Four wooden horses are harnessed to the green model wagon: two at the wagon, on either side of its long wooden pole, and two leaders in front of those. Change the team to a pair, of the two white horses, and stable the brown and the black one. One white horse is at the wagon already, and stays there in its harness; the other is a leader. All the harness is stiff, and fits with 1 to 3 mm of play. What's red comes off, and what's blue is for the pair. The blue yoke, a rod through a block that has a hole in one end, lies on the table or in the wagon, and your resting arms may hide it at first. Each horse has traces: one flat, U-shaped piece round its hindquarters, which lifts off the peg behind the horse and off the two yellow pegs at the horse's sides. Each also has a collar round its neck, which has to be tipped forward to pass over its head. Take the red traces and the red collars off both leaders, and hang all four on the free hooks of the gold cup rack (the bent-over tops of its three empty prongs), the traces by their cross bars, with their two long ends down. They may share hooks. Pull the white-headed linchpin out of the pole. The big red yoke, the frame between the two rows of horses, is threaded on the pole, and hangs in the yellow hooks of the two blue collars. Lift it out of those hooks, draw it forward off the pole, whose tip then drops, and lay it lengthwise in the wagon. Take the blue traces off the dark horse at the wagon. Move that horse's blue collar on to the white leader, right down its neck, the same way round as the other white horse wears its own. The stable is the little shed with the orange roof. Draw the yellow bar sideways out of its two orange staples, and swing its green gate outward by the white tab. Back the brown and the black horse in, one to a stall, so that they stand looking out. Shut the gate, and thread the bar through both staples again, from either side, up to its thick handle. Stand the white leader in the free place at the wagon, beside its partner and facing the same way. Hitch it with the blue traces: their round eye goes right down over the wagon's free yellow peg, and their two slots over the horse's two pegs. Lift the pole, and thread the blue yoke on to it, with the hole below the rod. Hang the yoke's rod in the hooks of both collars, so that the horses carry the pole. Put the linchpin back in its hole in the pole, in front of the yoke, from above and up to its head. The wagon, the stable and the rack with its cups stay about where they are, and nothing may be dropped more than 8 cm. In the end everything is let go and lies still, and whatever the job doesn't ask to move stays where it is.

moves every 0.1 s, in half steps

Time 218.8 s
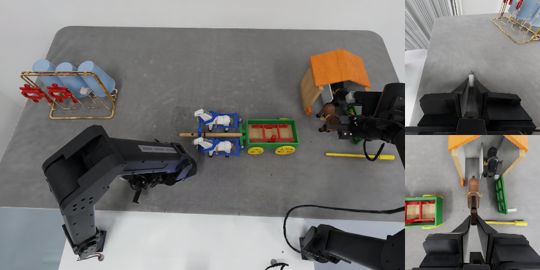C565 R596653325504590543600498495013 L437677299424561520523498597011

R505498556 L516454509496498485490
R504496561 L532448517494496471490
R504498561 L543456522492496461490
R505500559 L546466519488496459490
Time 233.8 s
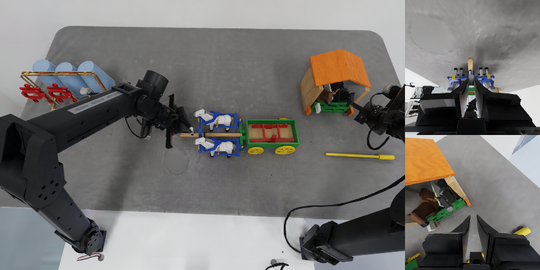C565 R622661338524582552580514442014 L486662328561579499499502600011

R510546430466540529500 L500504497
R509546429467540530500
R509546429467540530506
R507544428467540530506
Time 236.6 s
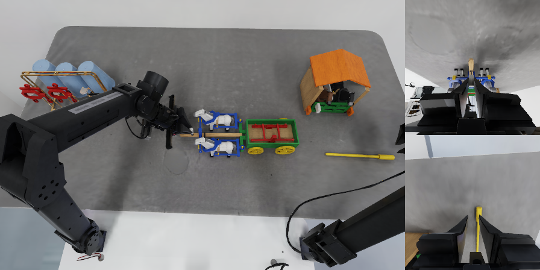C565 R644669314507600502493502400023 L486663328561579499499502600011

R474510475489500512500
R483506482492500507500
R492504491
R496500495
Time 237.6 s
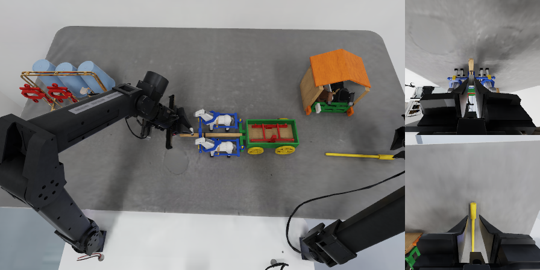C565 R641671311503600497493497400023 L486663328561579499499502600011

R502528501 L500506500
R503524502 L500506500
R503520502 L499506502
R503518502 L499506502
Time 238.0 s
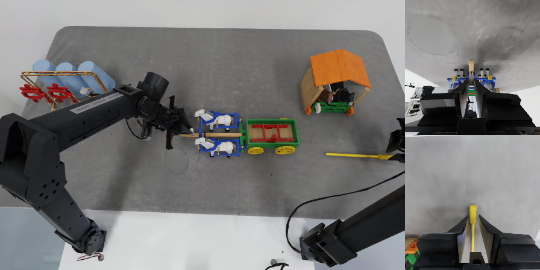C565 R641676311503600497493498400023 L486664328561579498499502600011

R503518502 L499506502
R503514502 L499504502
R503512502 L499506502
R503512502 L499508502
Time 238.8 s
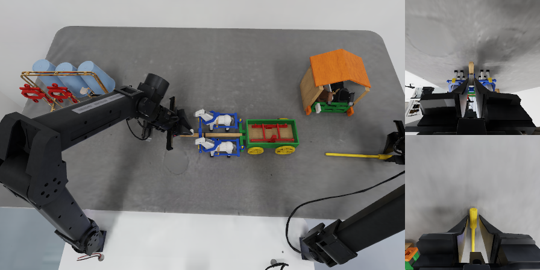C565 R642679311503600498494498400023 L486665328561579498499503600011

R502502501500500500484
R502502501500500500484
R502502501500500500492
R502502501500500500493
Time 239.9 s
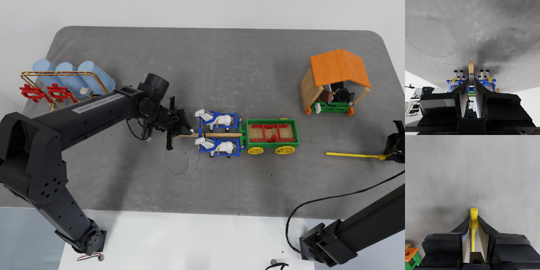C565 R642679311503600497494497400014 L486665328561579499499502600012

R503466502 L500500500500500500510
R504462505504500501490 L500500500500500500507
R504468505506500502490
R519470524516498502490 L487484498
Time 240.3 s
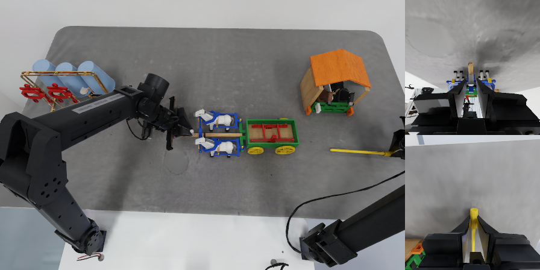C565 R644674314504600501493501400014 L486665328561579499499502600021

R535468544524496501490 L474466498
R532476541523498502490 L474464498
R530480543526498502490 L470458487501502498511
R537480550529496502490 L460454473498502499511
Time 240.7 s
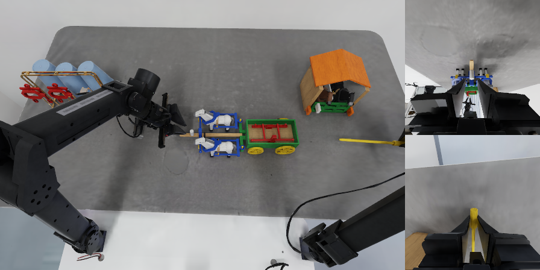C565 R652671322504599516493516402014 L480658327561579500499502600028

R532482544524496501490 L466462475498500499506
R532486544524496501490 L466464469498502499514
R537488550526496502490 L459458462498502499514
R534488545524496501490 L462462467500502500508
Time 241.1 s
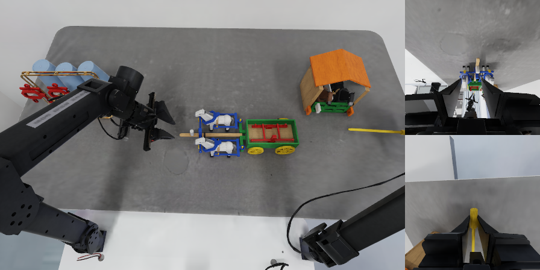C565 R660669330504595531494531405014 L473651322561579499499502600044

R534490545527496500490 L482482481
R539492554532496501490 L496496492
R534494545524496501490 L500496497
R530496543524496501490 L500496500
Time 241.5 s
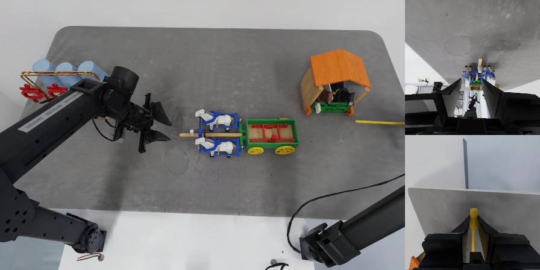C565 R667670338504589545495545411014 L472650320560580499499502600044

R529496544524496501490 L498496499
R532498544524498501490 L498496499
R521496528517498500490 L501496498
R512496524514498501490
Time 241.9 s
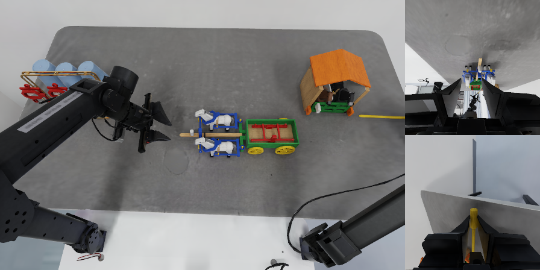C565 R672672344504584555496555416014 L472650320561579499499502600044

R509500524512498501490
R504500518507498500490
R499502514
R498500516
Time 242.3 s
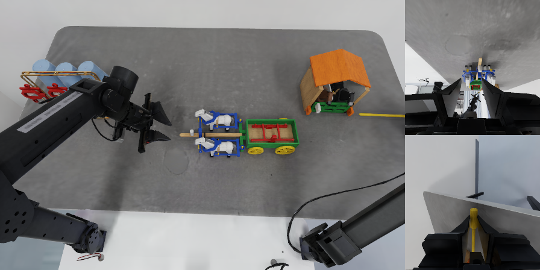C565 R674673347504582557496557418014 L472649320561579499499502600044

R497504518
R496506515
R499504514
R499504514
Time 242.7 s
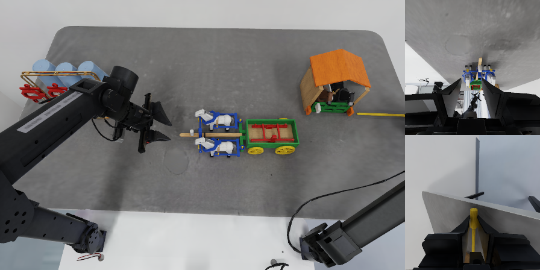C565 R674676349503582557497557418014 L472649320561579499500502600044

R499500512
R498498509
R499494504
R499494504
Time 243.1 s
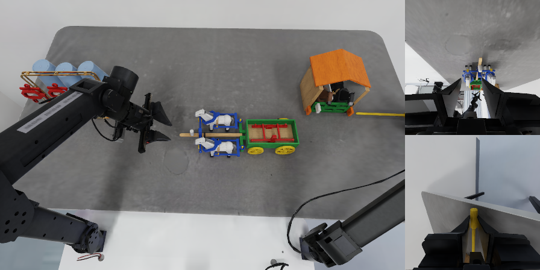C565 R674676349503582557497557418014 L472649320561579499500502600044

R499494504
R499494504
R498494503
R496498502
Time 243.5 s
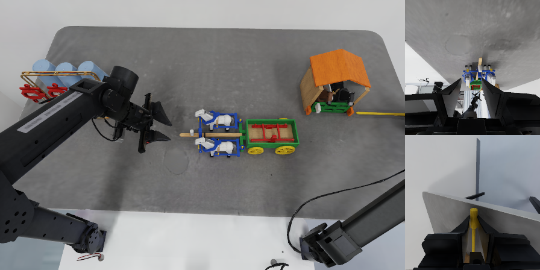C565 R674676350504582557497558418014 L472649320561579499500502600044

R496498502
hold
hold
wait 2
R493498500
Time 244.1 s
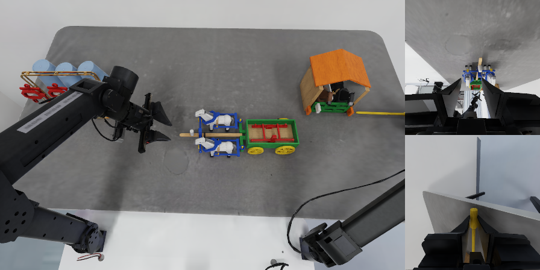C565 R673676350503582558497558418014 L472649320561579499500502600044

R486498499
R483496502
R486492505
R495492504
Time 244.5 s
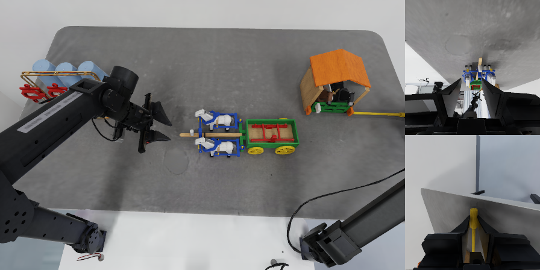C565 R670676350502582558496558418014 L472649320561579499500502600044

R496494502
R492496501
R493496502
R492496501
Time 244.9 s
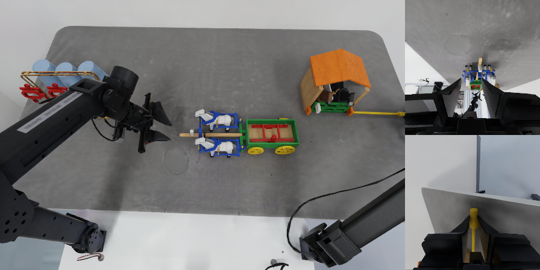C565 R668676350503582558496558419014 L472649320561579499500502600044

R488496499
R490498500
R494498501
hold
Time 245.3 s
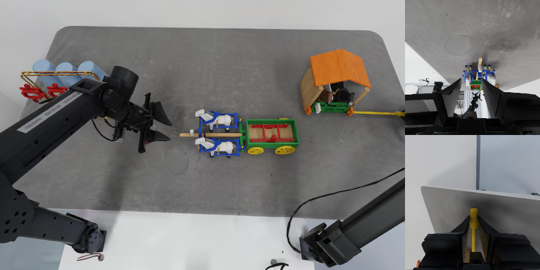C565 R667676350502582558496558418014 L472649320561579499500502600044

R503496500
R504496498
R504496498
R504496498
R503496500
R501498498
hold
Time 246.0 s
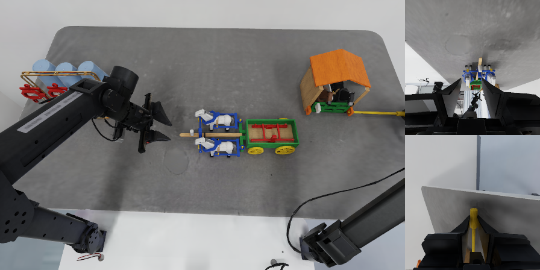C565 R667675350503582558497558419014 L472649320561579499500502600044

hold
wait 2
R477502500
R454502501
R438502503
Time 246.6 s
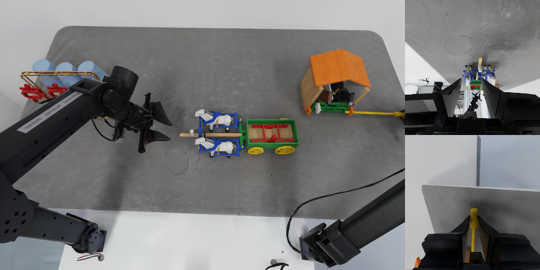C565 R662675350504581558497558419014 L472649320561579499500502600044

R432504507500498503490
R435504506
R441502505
R444502505
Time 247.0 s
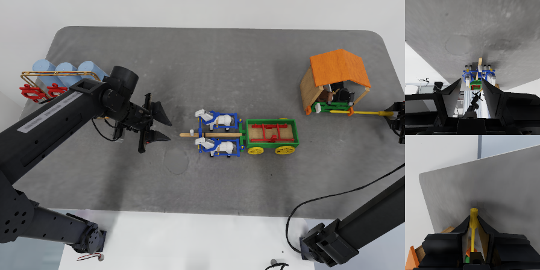C565 R650675351503581558498558419014 L472649320561579499500502600044

R451502506
R462500504
R478500503
R483500502
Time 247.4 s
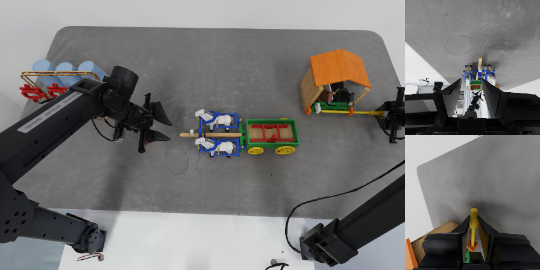C565 R644675351503581558498558419014 L472649320561579499500502600044

R480500503
R479500502
R479502502
R480502503
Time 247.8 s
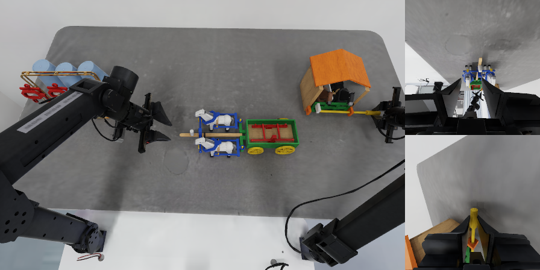C565 R640675351503581558498558419014 L472649320561579499500502600044

R480502503
R480502503
R489500502
R494500501
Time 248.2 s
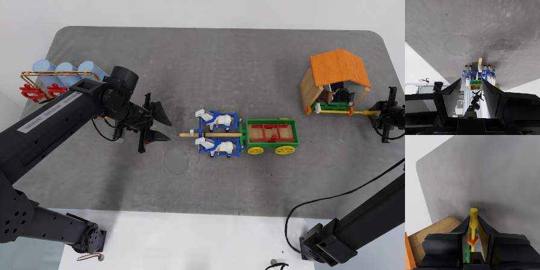C565 R638675351503581558499558419014 L472649320561579499500502600044

hold
hold
hold
hold
hold
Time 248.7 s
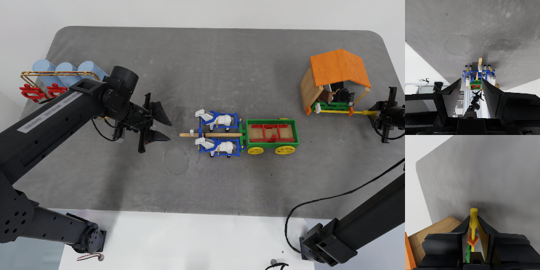C565 R638675351503581558498558419014 L472649320561579499500502600044

hold
hold
hold
hold
R492500501
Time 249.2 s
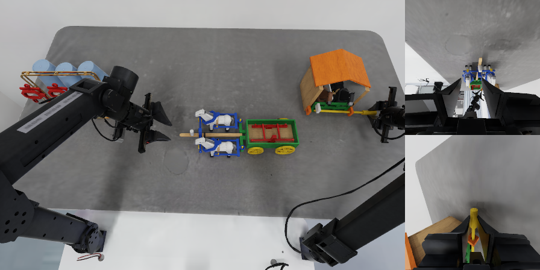C565 R638675351503581558497558419014 L472649320561579499500502600044

R483502502
R480502503
R479502502
R479502502
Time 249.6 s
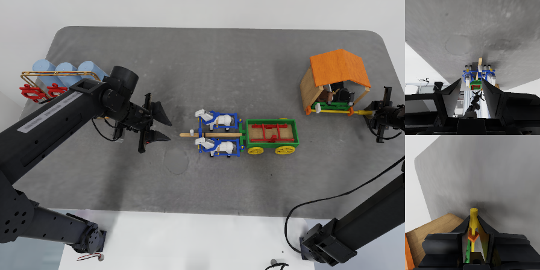C565 R634675352503581558497558419014 L472649320561579499500502600044

R480502503
R489502502
R489502502
R487502500
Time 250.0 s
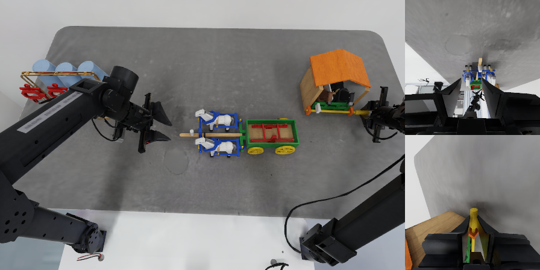C565 R631675352503581558497558419014 L472649320561579499500502600044

R490502500
R489502502
R486500502
R492502501
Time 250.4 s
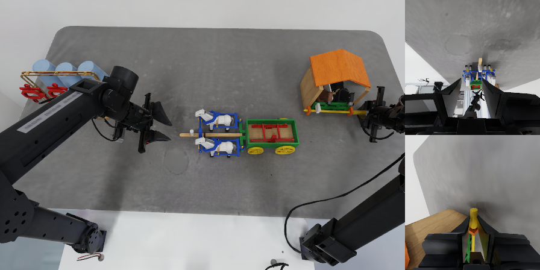C565 R629675352503581558497558419014 L472649320561579499500502600044

hold
hold
hold
R499502502502498501514
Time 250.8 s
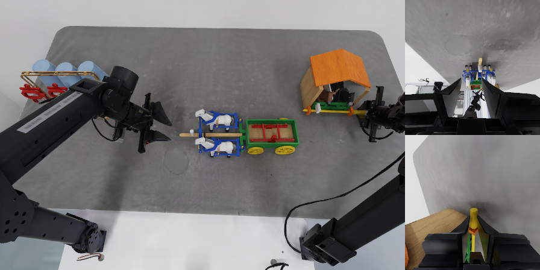C565 R628675352503581558497558419015 L472649320561579499500502600044

R499502502502498501512
R499482484500498500509
R498462466
R490446447500500500510
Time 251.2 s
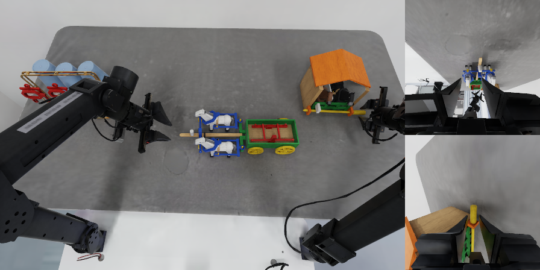C565 R628671348503581558497558419027 L472649320561579499500502600044

R480446440500500500510
R472450434499498502516
R472448431499498502511
R481468456499498502506
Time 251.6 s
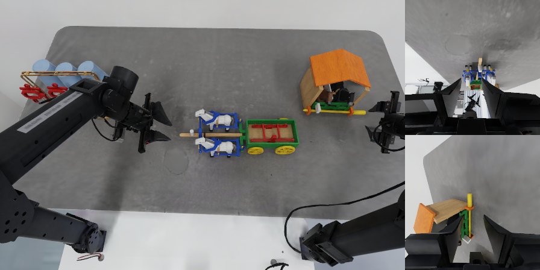C565 R624660337504581559497559419045 L472649320561579499500502600044

R490490483
R495502496
hold
hold
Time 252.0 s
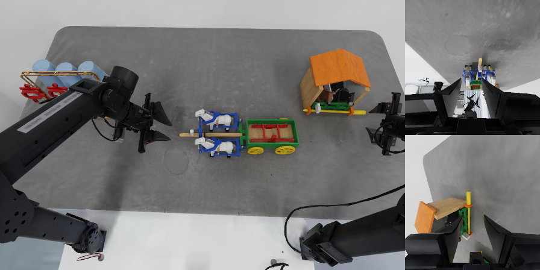C565 R623660335503581558497558419045 L472649320561579499500502600044

hold
hold
hold
hold
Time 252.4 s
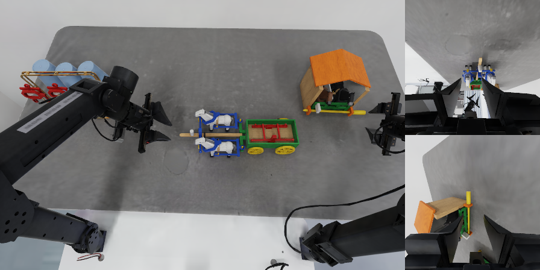C565 R623660335502581558497558419045 L472649320561579499500502600044

hold
hold
hold
hold
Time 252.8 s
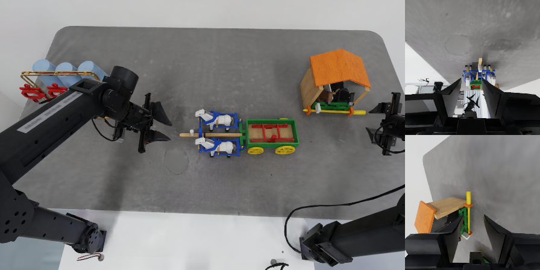C565 R623660335503581558497558419045 L472649320561579499500502600044

hold
hold
hold
hold
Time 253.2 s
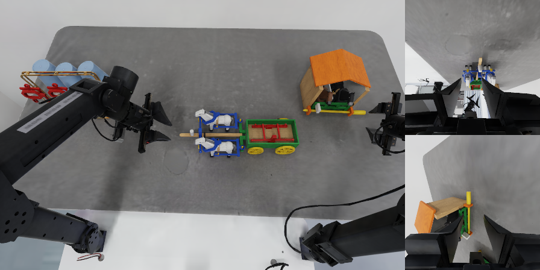C565 R623660335503581558497558419045 L472649320561579499500502600044

done
